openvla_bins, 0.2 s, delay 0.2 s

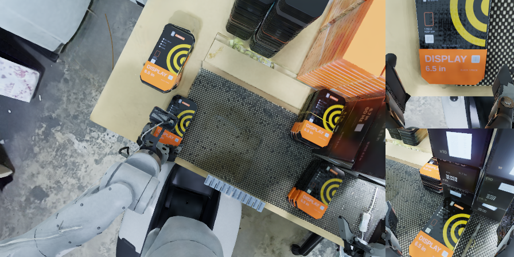R 408 203 507, 4 -98 22, 100 5 2, 121. L -84 28 670, 17 -38 91, 89 45 2, 102. Camera 708, 0 3 -100

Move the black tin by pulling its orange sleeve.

128 128 128 128 128 128 255 129 126 132 128 128 128 214
